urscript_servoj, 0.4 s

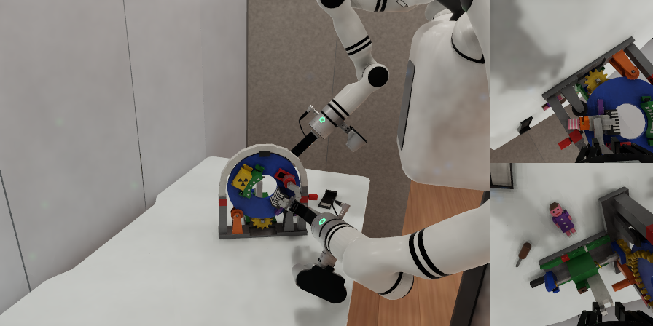R joints 101 98 -47 123 -10 -75 199, 350 -123 134, 64 26 -72, -8 96 27, 24. L joints 11 -105 -48 -70 -152 44 -183, 253 26 121, 51 -84 -21, 78 35 51, 20. Camera 117 763 515, 32 -88 -37, -94 -34 0
servoj([1.7545, 1.7096, -0.8231, 2.1409, -0.1687, -1.3129, 3.4654]) # right
rq_move(156) # right
servoj([0.1901, -1.8245, -0.8362, -1.2294, -2.6524, 0.7693, -3.1945]) # left
rq_move(172) # left

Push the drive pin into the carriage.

servoj([1.6891, 1.6314, -0.7079, 2.1595, -0.0919, -1.2816, 3.6113]) # right
rq_move(157) # right
rq_move(176) # left
